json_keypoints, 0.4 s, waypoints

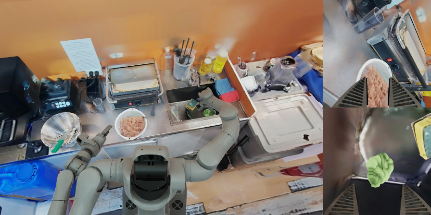R 613 -451 119, 20 -35 -91, 91 41 5, 88. L 306 286 373, 79 -20 -57, 43 -47 77, 42. Camera -161 -30 1450, 51 -1 -86, 1 -100 2
{"right": {"points": [588.9, -409.1, 228.6, 564.1, -473.2, 116.4, 662.8, -429.1, 121.5]}, "left": {"points": [210.8, 310.9, 441.4, 319.5, 271.8, 396.6, 292.7, 301.1, 348.8]}}

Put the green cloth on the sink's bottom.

{"right": {"points": [583.5, -397.7, 322.4, 558.8, -462.1, 209.9, 658.8, -417.6, 215.9]}, "left": {"points": [210.8, 310.9, 441.5, 320.0, 271.2, 397.5, 292.4, 301.5, 348.4]}}
